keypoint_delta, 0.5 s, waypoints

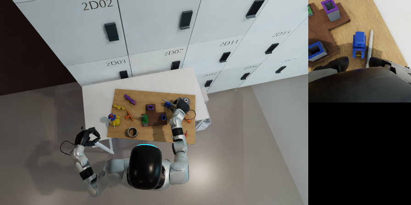R 139 1128 413, -53 79 29, 42 -5 91, 33, tips -27 64 136, -28 104 128, -55 42 57. L -290 1041 197, 82 55 15, -14 -5 99, 0, tips 21 79 124, 27 87 122, 56 43 50. Camera 1181, 1 93 36, 100 -1 0

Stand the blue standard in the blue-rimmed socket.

R499508502488492496495496506i500499500 L497503495499502500500502500t501500500i500500500
